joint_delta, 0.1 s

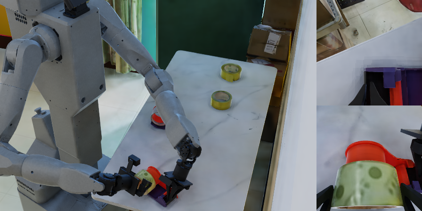R joints -16 -44 20 93 -14 -12 71, 566 -205 83, 12 83 -54, 99 -11 6, 86. L joints 54 3 -57 -51 -8 23 69, 685 -177 31, -6 -55 -84, -99 12 -1, 5. Torso joints -380. Base. Head 0 54. Camera 1333 -1153 1408, -46 64 -62, 81 59 0

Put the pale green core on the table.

R503495496499497505502488 L500502500500500499501495 B500500500
